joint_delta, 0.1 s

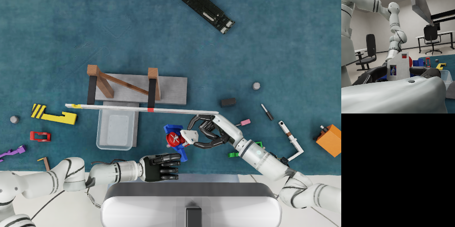R joints 34 -82 9 -87 -101 48 73, 334 -51 187, -31 94 15, 92 34 -18, 39, tips 1 100 115, -9 131 138, -14 82 80, -29 82 69, -48 84 66. L joints -48 -89 -8 -85 136 30 180, 280 -20 164, 37 -73 57, 7 -60 -80, 17, tips -5 99 107, 14 114 135, 14 82 75, 29 81 63, 47 85 58. Camera 218 13 1135, 19 0 -98, 0 -100 0

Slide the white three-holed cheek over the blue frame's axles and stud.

R500494501500501499499484t500500500m500500500 L500500500500500500500483t500500501i500500500
